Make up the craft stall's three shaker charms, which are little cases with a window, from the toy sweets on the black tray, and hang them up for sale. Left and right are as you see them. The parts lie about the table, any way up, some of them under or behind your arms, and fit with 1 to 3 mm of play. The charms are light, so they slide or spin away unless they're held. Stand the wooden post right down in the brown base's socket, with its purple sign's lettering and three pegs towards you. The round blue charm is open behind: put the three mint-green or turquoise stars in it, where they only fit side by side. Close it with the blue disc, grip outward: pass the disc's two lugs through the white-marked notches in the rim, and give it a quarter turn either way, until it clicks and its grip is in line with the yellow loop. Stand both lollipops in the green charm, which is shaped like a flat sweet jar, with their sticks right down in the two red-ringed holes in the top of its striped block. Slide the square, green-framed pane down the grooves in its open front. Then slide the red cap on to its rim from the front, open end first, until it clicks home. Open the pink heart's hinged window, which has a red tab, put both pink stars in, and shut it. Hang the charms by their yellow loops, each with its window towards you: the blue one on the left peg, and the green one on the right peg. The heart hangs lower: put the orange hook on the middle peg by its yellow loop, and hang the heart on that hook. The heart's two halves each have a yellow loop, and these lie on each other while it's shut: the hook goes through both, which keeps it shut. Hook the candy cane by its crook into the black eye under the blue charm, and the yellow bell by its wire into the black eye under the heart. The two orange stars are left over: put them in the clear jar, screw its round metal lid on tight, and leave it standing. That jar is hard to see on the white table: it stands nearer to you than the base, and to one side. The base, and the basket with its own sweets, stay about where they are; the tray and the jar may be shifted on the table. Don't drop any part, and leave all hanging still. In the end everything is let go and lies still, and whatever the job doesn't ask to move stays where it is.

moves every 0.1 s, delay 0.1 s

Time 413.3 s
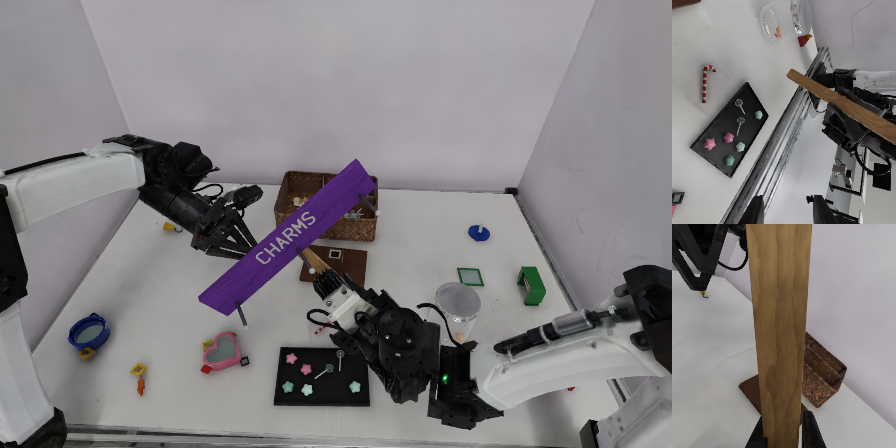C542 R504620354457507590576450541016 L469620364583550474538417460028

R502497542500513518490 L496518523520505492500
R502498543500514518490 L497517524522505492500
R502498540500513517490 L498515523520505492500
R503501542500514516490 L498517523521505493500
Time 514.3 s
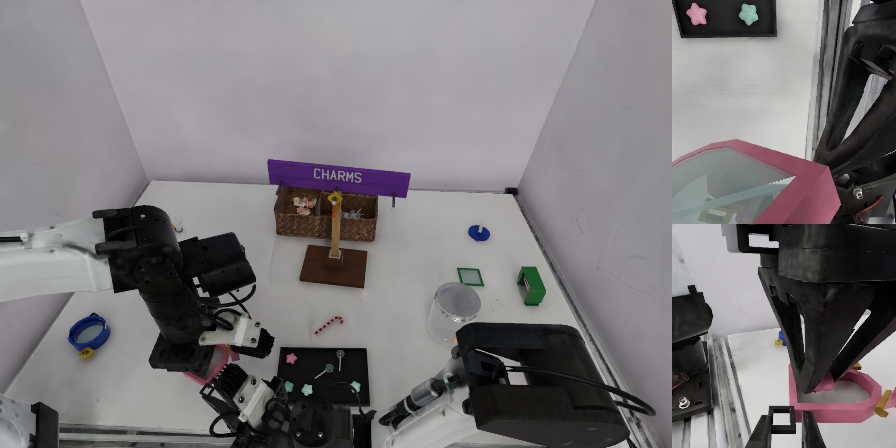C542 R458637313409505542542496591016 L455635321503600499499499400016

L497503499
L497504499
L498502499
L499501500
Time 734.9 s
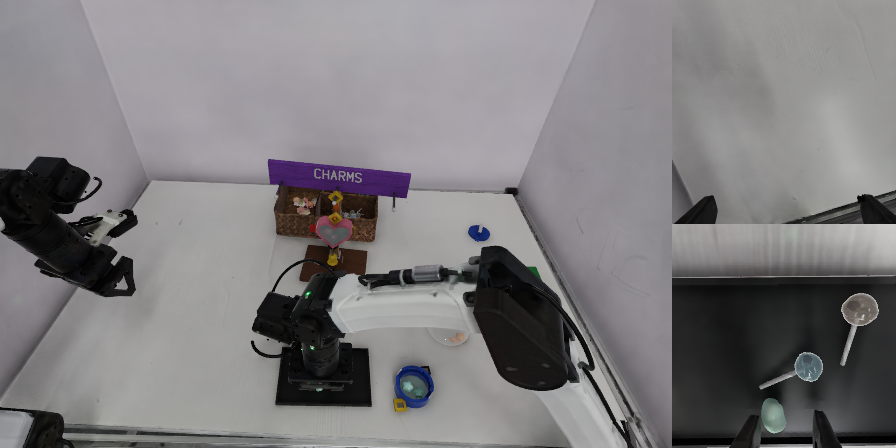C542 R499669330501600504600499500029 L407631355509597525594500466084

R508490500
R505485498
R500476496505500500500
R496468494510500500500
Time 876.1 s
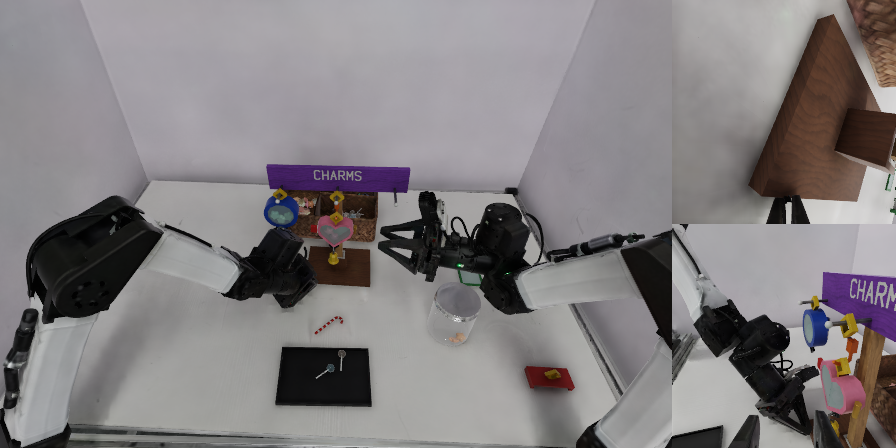C542 R523616373403501523523501597030 L492669391547570554563431535003

L497503499
L498503498
L498503498
L498503498
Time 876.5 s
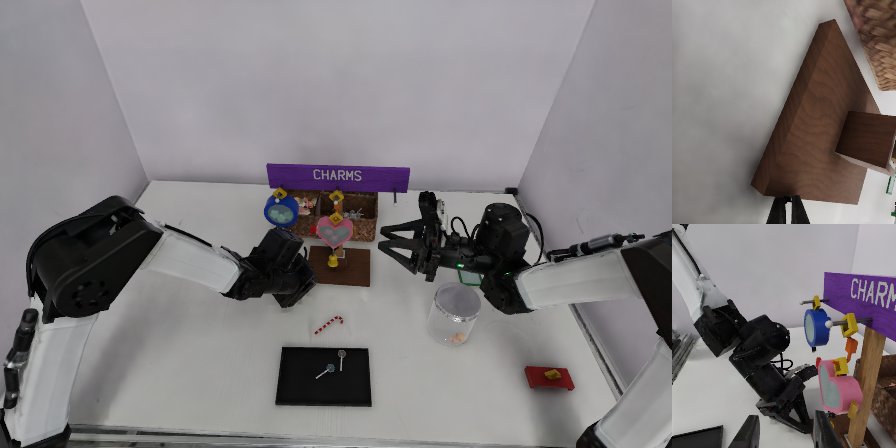C542 R523616373403501523523501597030 L492669391546570554563431535003

L498503498
L498503498
L498503498
L498503498
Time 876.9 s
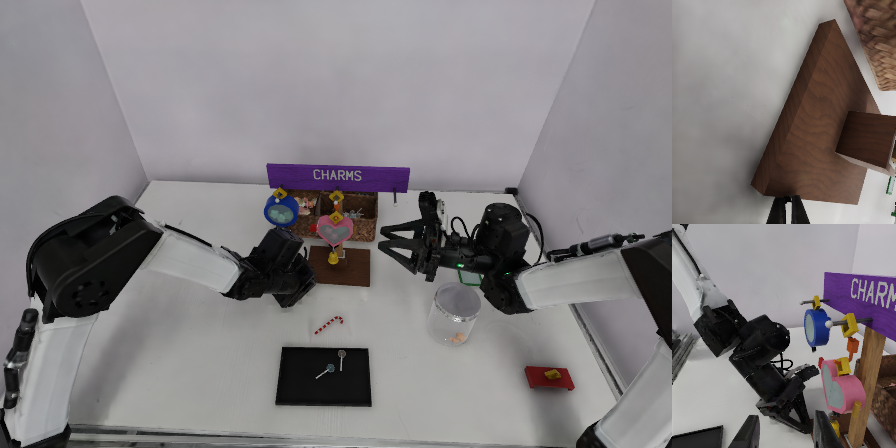C542 R523616373403501523523501597030 L492669391546570554563431535003

L498503498
L498503498
L499503498
L498503498
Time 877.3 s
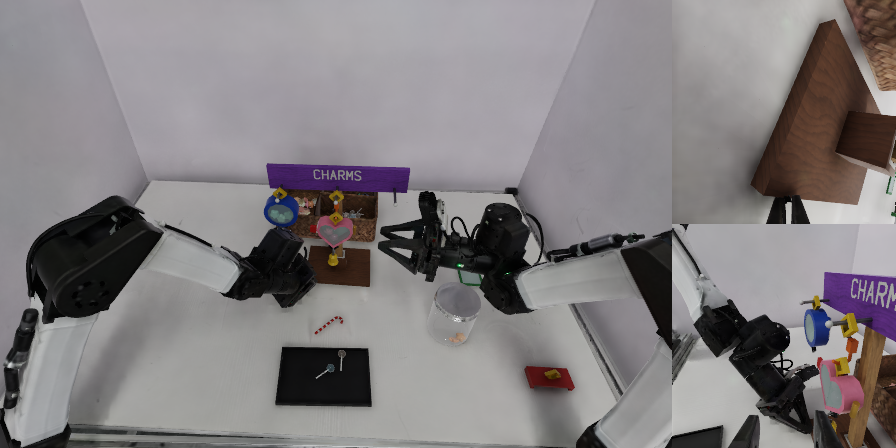C542 R523616372403501523523501597030 L492669391546570554563431535003

L498503498
L499503498
L498503498
L498503498
L498503498
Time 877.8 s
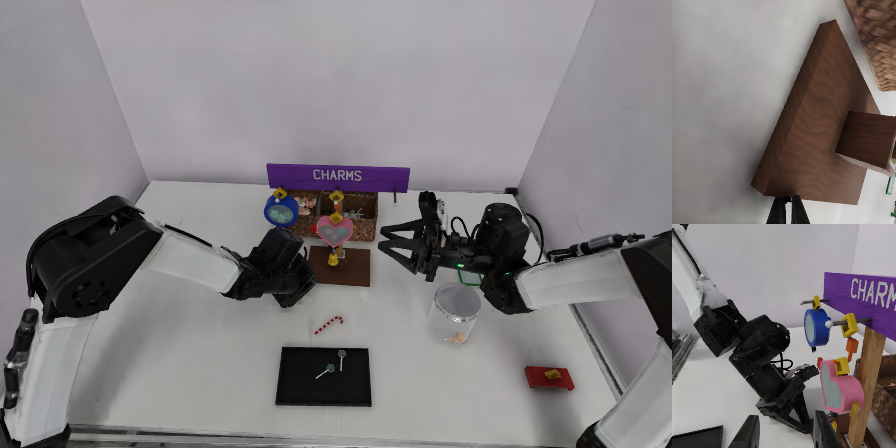C542 R523616372403501523523501597030 L492669391546570555563431535003

L499503498
R515502500498502498500 L499501492
R530503500496504496500 L499500487
R542505498495505494500 L498499481
R534500497497504496500 L498499482
R532501493496502495500 L497494476498503501500
R533506490494501494500 L501488471497505500500
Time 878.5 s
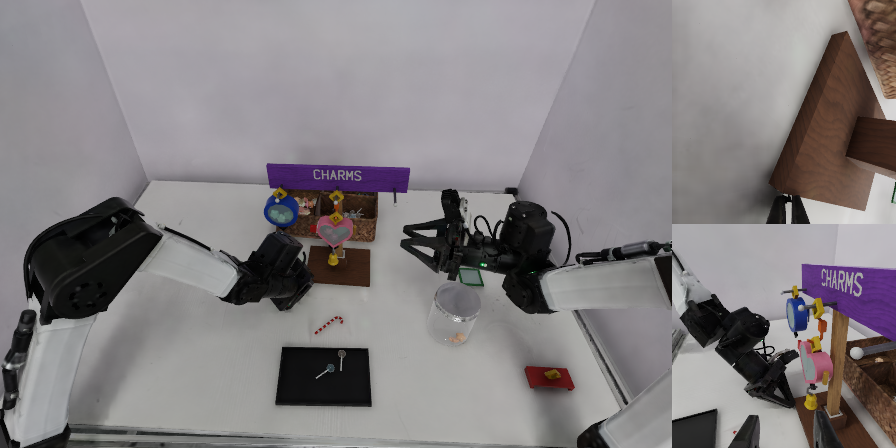C542 R534616374405505530530503595030 L488671391541570558563432538003

R540510489492502493500 L504482467497507498500
R547509490492503493500 L506477463497508497500
R545510488491502493500 L509471462498509495500
R542513487490501493500 L513466461499510493500
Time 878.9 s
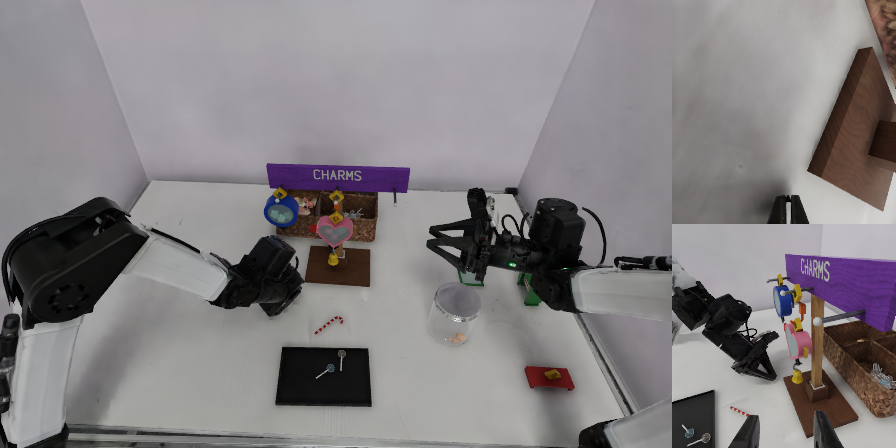C542 R548617374407512535536505593030 L481671385534574558566438541002

R542514486490501493500 L519463463499513493500
R542510486490501493500 L523460466500514492500
R541505487492500494500 L525461468501516493500
R540501486493500494500 L526467466500519495500
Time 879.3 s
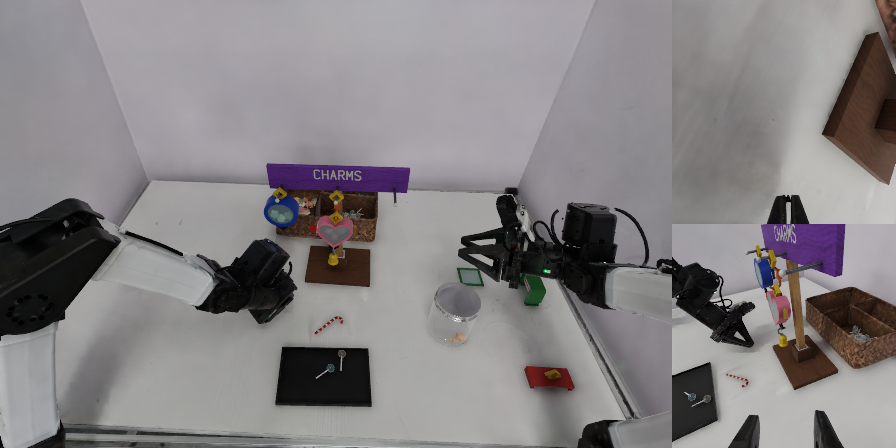C542 R562621373411522540543510590030 L479667379533576556568440541002

R539502484493499495500 L528472465499522498500
R538503482492499496500 L529475465499524499500
R523502483493497498500 L532475462498528501500
R508502484494496501500 L536472461498532501500
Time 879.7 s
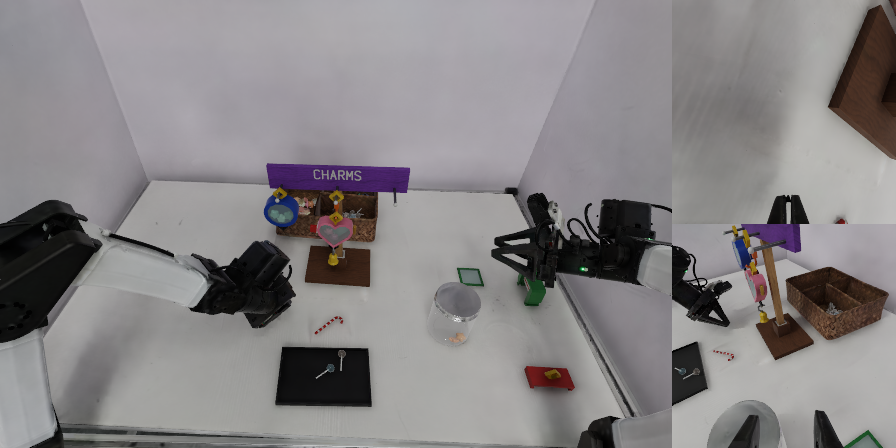C542 R578622373416532544549510586030 L478667373531581550577448536002

R495500484495495503500 L540469461498535502500
R494496489498495504500 L544465463498536501500
R495493492499496504500 L544464466497537501505
R495492494499497504500 L542467466496537502505
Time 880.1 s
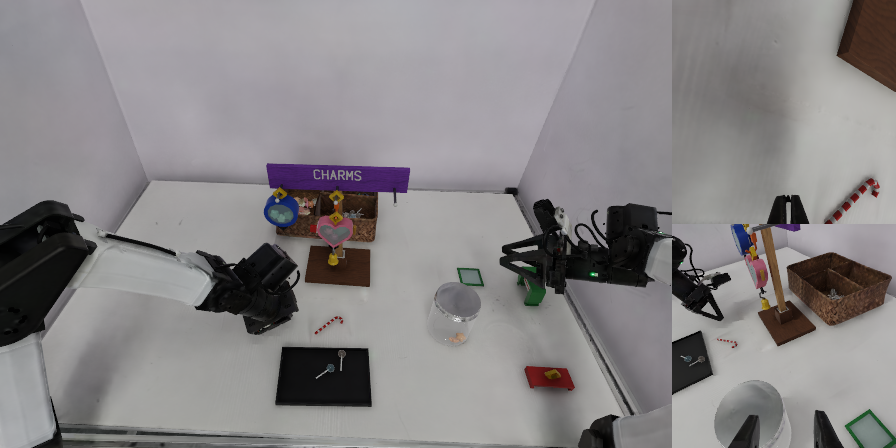C542 R578624370415534541547512587030 L481666366530587539589460520003

R496492496499498504500 L539472467495537503506
R498494499500499503500 L537477467494537504505
R498495500 L535484468493537506505
R499497500 L534488470492536507500
